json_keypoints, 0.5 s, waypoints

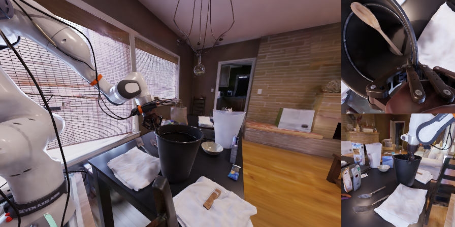R 455 -54 264, 23 -26 -94, -67 66 -35, 12. Camera 89 -526 510, 69 69 -22, 70 -71 1
{"arm": {"points": [427.2, -22.7, 376.4, 465.4, -64.7, 269.5, 444.1, -43.8, 258.4]}}

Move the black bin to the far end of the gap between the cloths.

{"arm": {"points": [434.3, -23.7, 362.3, 473.6, -62.4, 255.2, 460.5, -49.4, 247.6]}}
